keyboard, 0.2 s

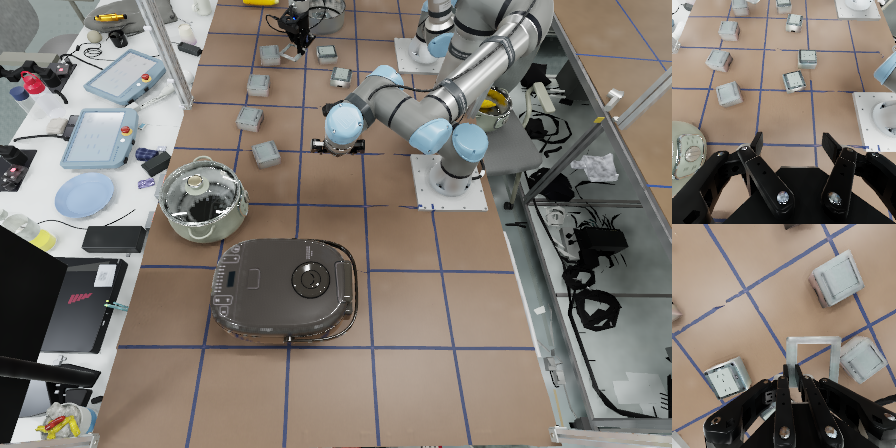R -101 909 1321, 0 100 0, -87 0 50, 15. L 40 777 672, 0 87 50, 100 0 1, 88. Camera 1033, 4 87 48, 100 -5 0

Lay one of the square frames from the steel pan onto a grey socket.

R> d15 f5 s54 q6 x15
